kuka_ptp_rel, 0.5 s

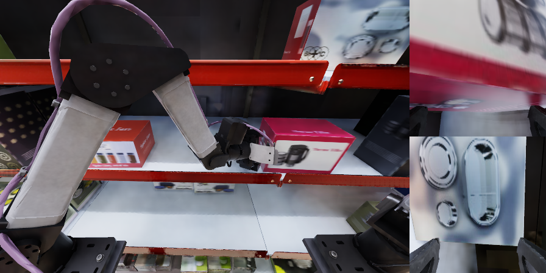R joints -65 63 78 -42 -72 -109, 240 -454 768, 98 14 -13, 15 -8 99, 65. L joints -59 129 64 49 0 67, 298 -180 397, 49 -82 -30, -47 4 -88, 86. Camera -94 29 691, 85 -1 -53, -1 -100 1

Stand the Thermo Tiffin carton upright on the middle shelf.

R: PTP_REL {A1 -1.63, A2 6.96, A3 -0.48, A4 13.19, A5 -1.26, A6 3.64}
R: GRIP(65.8)
L: PTP_REL {A1 -1.77, A2 3.61, A3 7.73, A4 -3.68, A5 -1.45, A6 -0.09}
L: GRIP(86.1)
